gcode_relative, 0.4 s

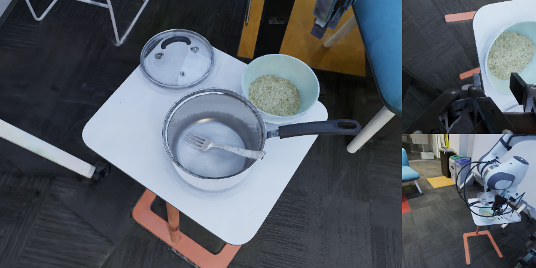R 470 -24 162, 15 -13 -98, 66 -72 20, 38. Camera 886 -256 571, -46 1 -89, 3 100 0

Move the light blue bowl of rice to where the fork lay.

G91 G1 X-0.1 Y-0.6 Z-0.2 A0.0 B0.0 C0.0 S37.9
